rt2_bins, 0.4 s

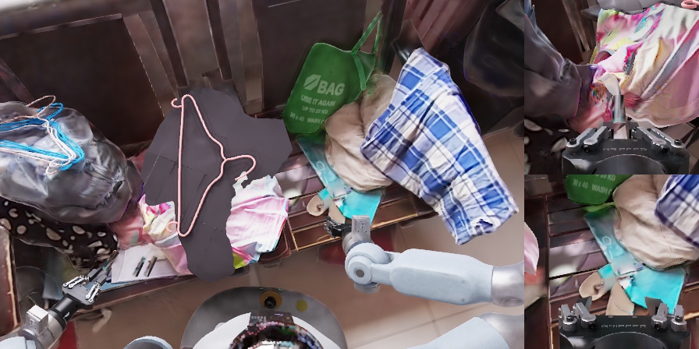R 388 -196 141, 54 5 -84, 10 -100 0, 74. L 184 448 201, 72 -32 -61, -41 -91 -1, 18. Camera 132 20 1319, 30 2 -95, 7 -100 0

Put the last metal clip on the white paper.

0 123 124 83 126 135 92 70 125 137 83 128 128 139 245
